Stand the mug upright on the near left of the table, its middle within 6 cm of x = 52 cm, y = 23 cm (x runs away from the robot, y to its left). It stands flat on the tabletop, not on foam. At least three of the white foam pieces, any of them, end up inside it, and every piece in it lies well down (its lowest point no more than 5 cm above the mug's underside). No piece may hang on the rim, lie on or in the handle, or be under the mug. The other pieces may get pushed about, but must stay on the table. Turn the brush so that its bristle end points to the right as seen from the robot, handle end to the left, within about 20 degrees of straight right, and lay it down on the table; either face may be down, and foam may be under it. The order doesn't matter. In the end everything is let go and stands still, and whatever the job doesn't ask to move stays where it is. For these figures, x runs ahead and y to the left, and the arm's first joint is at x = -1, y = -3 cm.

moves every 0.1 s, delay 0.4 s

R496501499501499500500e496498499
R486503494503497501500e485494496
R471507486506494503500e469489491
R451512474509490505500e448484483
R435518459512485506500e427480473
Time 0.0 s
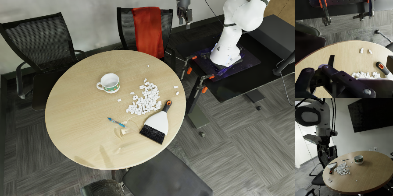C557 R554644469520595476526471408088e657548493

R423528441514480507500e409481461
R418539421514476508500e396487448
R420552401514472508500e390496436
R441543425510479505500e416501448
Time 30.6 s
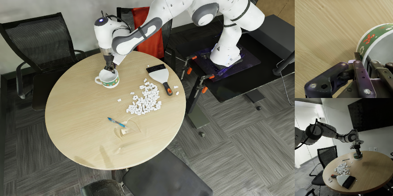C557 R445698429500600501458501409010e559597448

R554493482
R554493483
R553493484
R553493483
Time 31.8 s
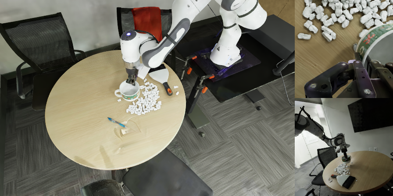C557 R481700406501600501459501409010e578574438

R547492482
R546492482
R545492483
R545492482
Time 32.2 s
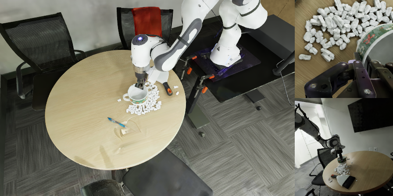C557 R495700397501600501459501409010e586569436

R545493482
R544493482
R544493481
R544492480
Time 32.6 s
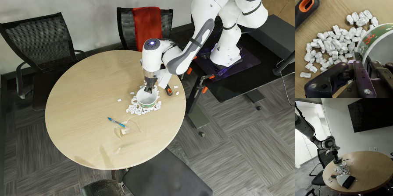C557 R508700390501600501459501409010e592565435

R543492480
R543495479
R543497479
R540499481
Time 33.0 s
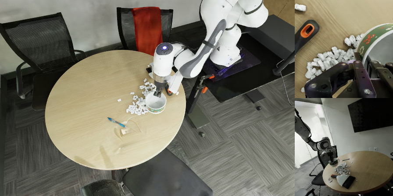C557 R519700384501600501459502409010e597562434

R529498488
R518505494
R509510498
R504514500
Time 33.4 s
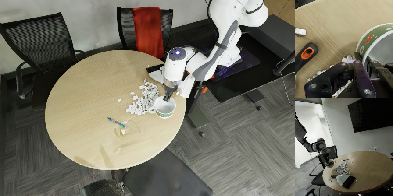C557 R532700377501600501459502409010e602560433

R502516500
R501514498
R499513498
R499511497
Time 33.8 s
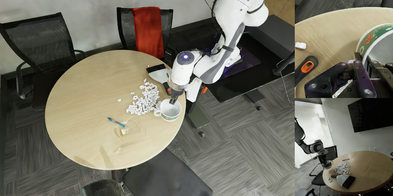C557 R539703375500600501459501409010e605560432

R498511497
R498511497
R497511497
R497510497
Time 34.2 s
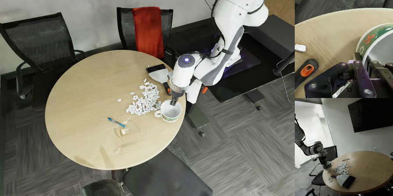C557 R539707375500600502460502408010e604561430

R497507496
R497505496
R497503495
R496502495
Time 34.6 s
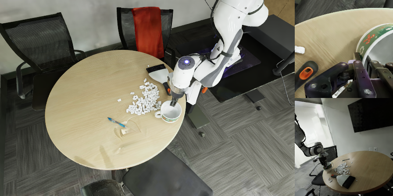C557 R540709375500600502459502409010e603562429

R496501496
R496501496
R496501496
R497501497
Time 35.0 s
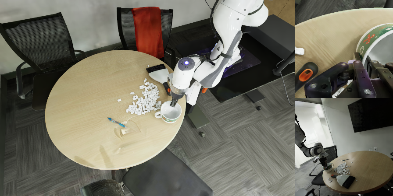C557 R540710375499600502459502409010e603563429

R498501497
hold
hold
hold
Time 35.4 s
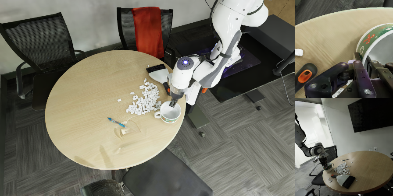C557 R539710375500600501458501409010e602563429

hold
hold
hold
R500499501500500500521
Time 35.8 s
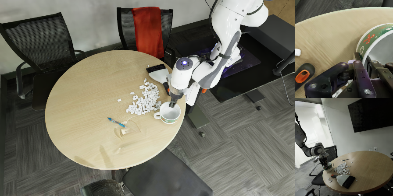C557 R539711374500600500458501409010e602564428

R500499501500500500521
R500481501500496500521
R501465503500491500512
R484456509501487500500
R469453517502483499500
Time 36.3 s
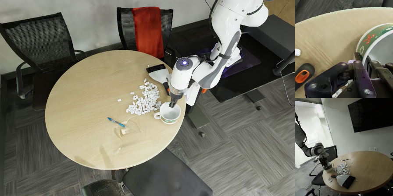C557 R539710374500600500458500409014e602564429

R458466522503484499500
R453482524503485499500
R455497523504486498500
R457508520505487498500
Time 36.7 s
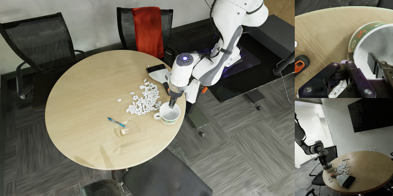C557 R534700372499600497468497405030e602561432

R457513516505487498500
R457517513505487498500
R456519512505487498500
R455519512504487498500
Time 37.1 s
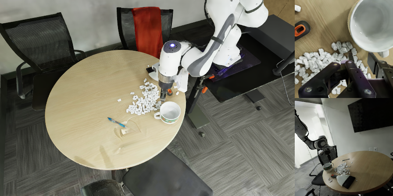C557 R521693377498600496480496402030e599560437

R455519511504487498500
R454519511504487498500
R454519511504488497500
R455520511504488497500
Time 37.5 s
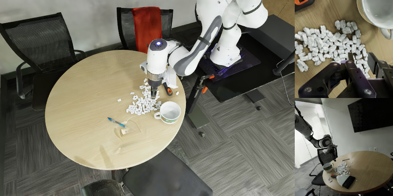C557 R507694381498600497492497400030e592564436

R454520511503488497500
R454520510503487498500
R454520510503487498500
R453520510504487498500
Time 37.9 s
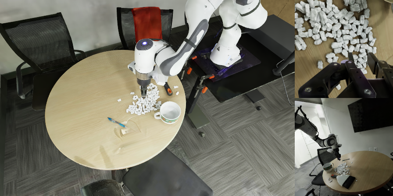C557 R493696384498600497504497400030e584571435

R453521510504487498500
R453521510504488498500
R466519507504491498500
R469519507504492498500
